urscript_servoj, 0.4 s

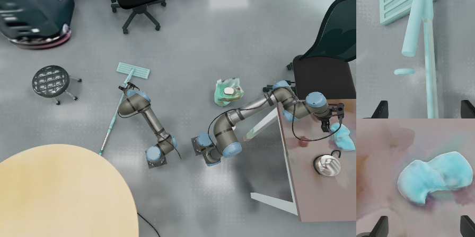R joints -174 -96 -53 -83 67 27, -182 -841 859, -36 -61 -70, -86 51 0, 87. L joints -70 -151 -94 18 94 59, 787 368 85, 63 26 -73, -41 -69 -60, 87. Camera -284 89 1960, 31 -9 -95, -27 -96 0
servoj([-3.0445, -1.6768, -0.9183, -1.4469, 1.1635, 0.4737]) # right
rq_move(2) # right
servoj([-1.2253, -2.6366, -1.6367, 0.3065, 1.6338, 1.0333]) # left
rq_move(1) # left

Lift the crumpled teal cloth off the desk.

servoj([-3.0770, -1.7061, -0.9398, -1.3936, 1.1922, 0.4537]) # right
rq_move(1) # right
